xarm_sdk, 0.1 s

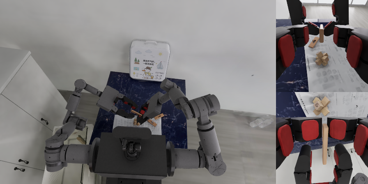R 368 -22 138, -1 50 -87, -97 22 14, 1. L 378 18 193, -27 -87 -42, -96 28 2, 72. Camera -156 -29 1333, 54 2 -84, 4 -100 1
right.set_servo_cartesian([368.3, -22.2, 137.6, 170.7, 28.4, -107.2])
right.set_gripper_position(9)
left.set_servo_cartesian([378.4, 17.7, 192.6, 177.0, -65.3, -103.8])
left.set_gripper_position(575)

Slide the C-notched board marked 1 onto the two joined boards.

right.set_servo_cartesian([366.4, -22.4, 137.0, 170.4, 28.2, -107.6])
right.set_gripper_position(0)
left.set_servo_cartesian([378.0, 15.9, 191.1, 177.1, -65.4, -104.0])
left.set_gripper_position(217)
